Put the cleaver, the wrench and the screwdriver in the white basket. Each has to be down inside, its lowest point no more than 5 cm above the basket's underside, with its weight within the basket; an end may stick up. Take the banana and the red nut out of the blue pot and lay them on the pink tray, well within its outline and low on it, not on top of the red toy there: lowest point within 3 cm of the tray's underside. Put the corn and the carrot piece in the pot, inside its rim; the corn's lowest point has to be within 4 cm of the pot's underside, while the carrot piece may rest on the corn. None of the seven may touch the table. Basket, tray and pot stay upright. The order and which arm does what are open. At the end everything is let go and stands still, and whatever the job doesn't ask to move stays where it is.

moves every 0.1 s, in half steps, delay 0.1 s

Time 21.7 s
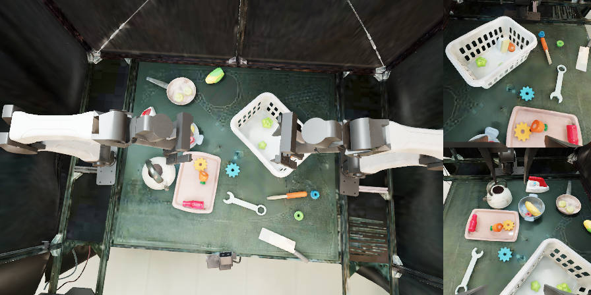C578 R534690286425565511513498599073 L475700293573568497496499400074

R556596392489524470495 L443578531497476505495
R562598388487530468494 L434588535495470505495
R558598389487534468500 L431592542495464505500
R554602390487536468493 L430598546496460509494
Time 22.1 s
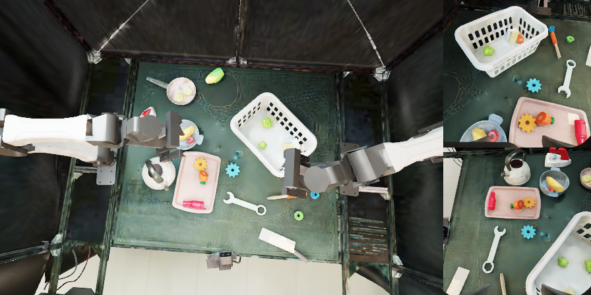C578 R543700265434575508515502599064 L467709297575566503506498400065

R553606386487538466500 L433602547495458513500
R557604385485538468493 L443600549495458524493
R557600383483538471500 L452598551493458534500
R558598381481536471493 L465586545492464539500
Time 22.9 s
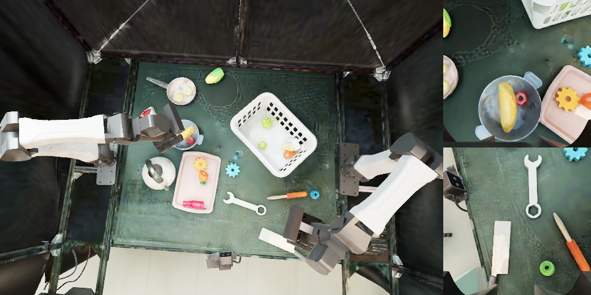C578 R560727223460591507539510592046 L454733309550584521538500408056

R549568387481526480500 L498520517497492515500
R537550414486520485500 L494516511498494511500
R527538435491516488500 L493514506498496509500
R519526465496512491500 L495512503498496509500
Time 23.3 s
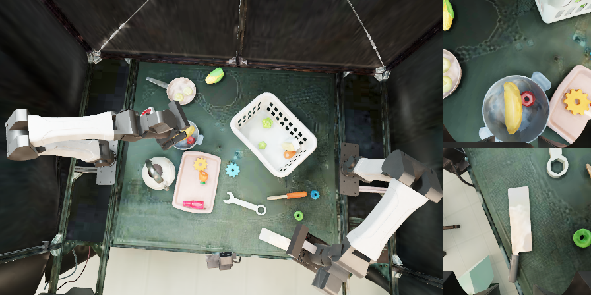C578 R566736207468595503548514586044 L454734311545587522541501409056

R512520481499508494500 L495510503498496509500
R508516492501504494500 L493512504499496506500
R507516494 L493512504499496506500
R507516494 L494510501499498506500
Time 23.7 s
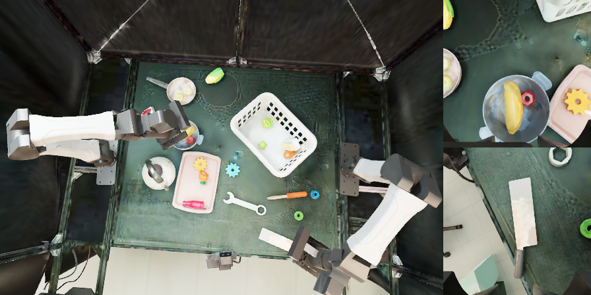C578 R567737204469595502552515584044 L454735311544587521542501409056

R509518496 L494510501
R507516496 L497504503
R506508499
R504504499
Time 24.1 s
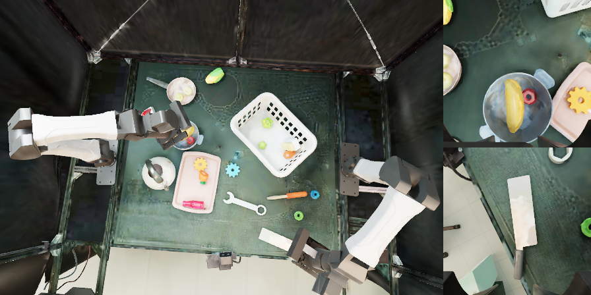C578 R567739204470595503552514584044 L454736311542588521542502409056

hold
hold
R495510497 L509506502499500504500
R489518494504502499500 L516514507498498509500
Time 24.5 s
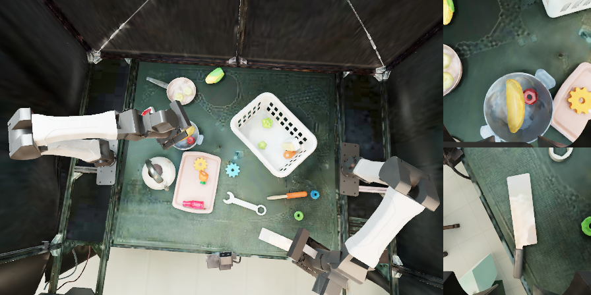C578 R568739204471596503552513584044 L454736312541589522543502410056

R477540491509506496500 L532534516496498517500
R469556488513508493500 L544548523495496524500
R477564499514508491500 L532556518495498526500
R486560509514506491500 L517558511495500524500
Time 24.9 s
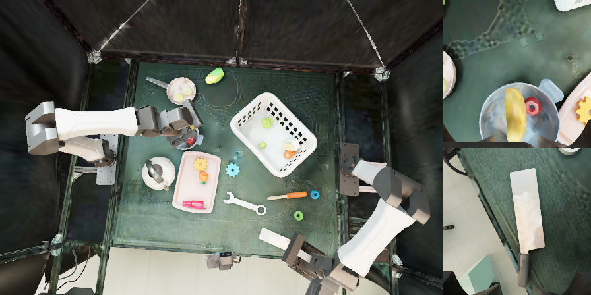C578 R566746201474596508553508584044 L459742314530593520544505410056

R491546514511506494500 L501546504496502517500
R490534512509504494500 L496536501497502515500
R490524512505504497500 L496524499498502511500
R490520510505504497500 L498520498497502507500
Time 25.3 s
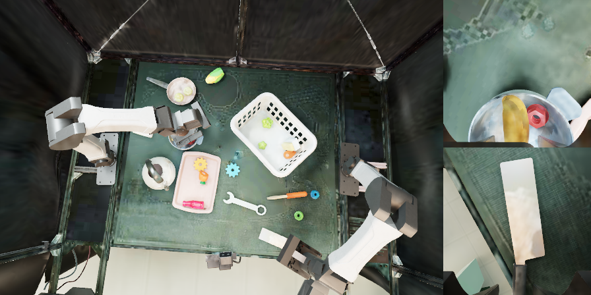C578 R566754202478596515554499584044 L459750315519597518544508411056

R490516512503504497500 L496516499499502506500
R490514512503504497500 L496514499
R490508512 L498510498
R490506510 L500506498
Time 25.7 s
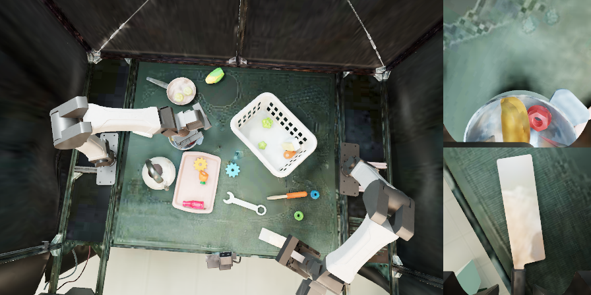C578 R566756202480596517554497584044 L458752315516597517544509411056

R490508510502504500460 L500506498498502502460
R490512508502504500460 L500506498498502502460
R492510508502502500471 L500506498498502502470
R495510505502502500485 L502502498500502500481
